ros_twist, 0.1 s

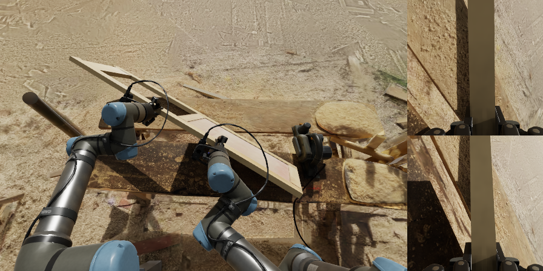R 568 -94 264, 69 0 -73, 65 -44 62, 25. L 738 163 266, 56 -28 -78, 65 -44 62, 25. Camera 224 -39 1081, 43 0 -90, -1 -100 0

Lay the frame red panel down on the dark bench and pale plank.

right_twist: {linear: {x: -0.035, y: 0.026, z: -0.035}, angular: {x: -0.12, y: -0.14, z: 0.04}}
right_gripper: {position: 0.000}
left_twist: {linear: {x: -0.039, y: 0.024, z: -0.035}, angular: {x: -0.11, y: -0.15, z: 0.00}}
left_gripper: {position: 0.000}
